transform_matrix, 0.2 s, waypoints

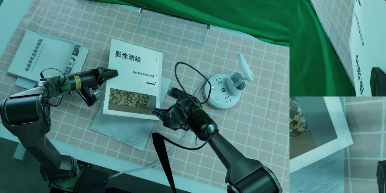R 252 17 69, -1 16 -99, -9 -98 -16, 0. L 360 251 94, 60 -71 -38, -11 39 -91, 5. Camera 23 31 1032, 29 9 -95, 30 -96 0
right matrix: 0.996 -0.092 -0.011 0.252 -0.089 -0.983 0.164 0.017 -0.026 -0.162 -0.986 0.069; gripper: 0.000
left matrix: -0.795 -0.110 0.596 0.360 -0.585 0.395 -0.708 0.251 -0.157 -0.912 -0.378 0.094; gripper: 0.005

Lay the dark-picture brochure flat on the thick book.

right matrix: 0.996 -0.092 -0.012 0.252 -0.089 -0.984 0.157 0.017 -0.026 -0.155 -0.988 0.069
left matrix: -0.787 -0.088 0.611 0.365 -0.594 0.378 -0.710 0.254 -0.168 -0.922 -0.350 0.101; gripper: 0.000
